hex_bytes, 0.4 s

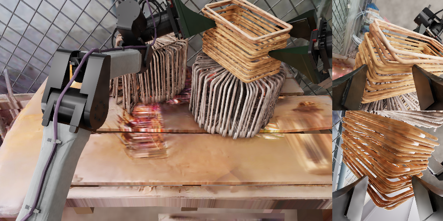R 245 268 504, -73 48 48, -36 32 -87, 73. L 102 270 617, 94 -30 12, 0 -39 -92, 73. Camera 559, -1 68 73, 100 2 0

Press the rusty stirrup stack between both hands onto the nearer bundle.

87B8148577EF7C67EF4747777B67DE81181480646D
